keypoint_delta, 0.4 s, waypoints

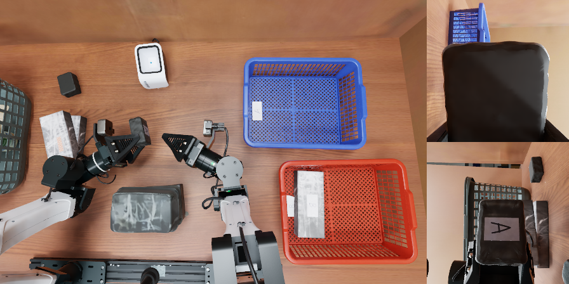R -133 551 78, -88 0 47, 0 100 -1, 87. L -219 557 79, 88 2 48, 1 -100 3, 53. Camera 699, -4 99 13, 100 4 0

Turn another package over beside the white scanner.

R425505544501498498498489504 L500499501500541499501460502
